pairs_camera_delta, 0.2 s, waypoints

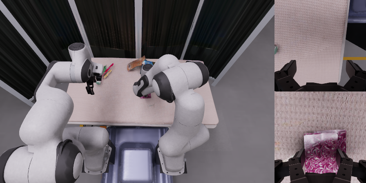R 69 7 1237, 1 48 88, -5 88 -48, 52. L -272 -25 951, -2 53 85, 1 85 -53, 85. Camera 1101, -1 -49 -87

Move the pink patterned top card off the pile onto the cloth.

R: position x=-1 y=+3 z=-1 rotation rx=-0.5 ry=+0.1 rz=+0.2 grip=-13
